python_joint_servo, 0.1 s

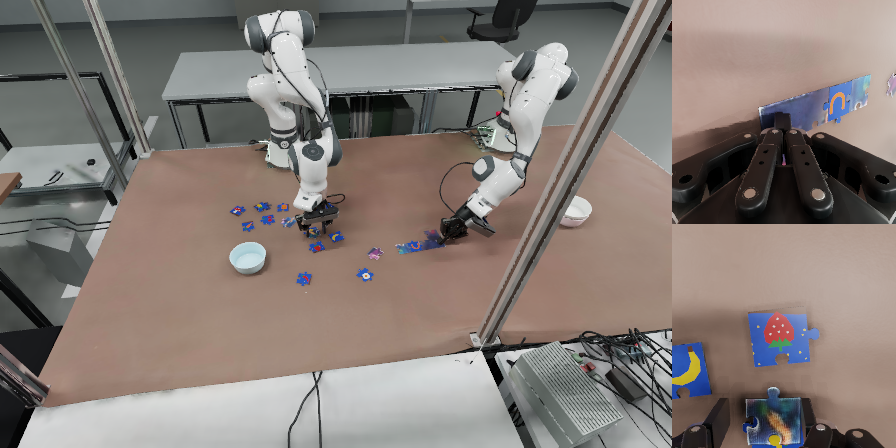R joints 3 23 6 -135 -6 156 2, 494 -437 19, -1 -2 -100, 22 -98 2, 57. L joints -20 56 -22 -87 -29 157 -6, 588 8 16, 1 -57 -82, 1 -82 57, 0. Camera 1492 -486 987, -73 9 -68, 12 99 0
right.servo_j([0.061, 0.394, 0.101, -2.355, -0.107, 2.724, 0.040])
right.gripper.move(0.057)
left.servo_j([-0.354, 0.974, -0.380, -1.519, -0.500, 2.736, -0.106])
left.gripper.move(0.000)

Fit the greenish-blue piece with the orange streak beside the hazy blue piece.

right.servo_j([0.032, 0.345, 0.117, -2.419, -0.073, 2.752, 0.021])
left.servo_j([-0.356, 0.989, -0.381, -1.506, -0.501, 2.737, -0.104])
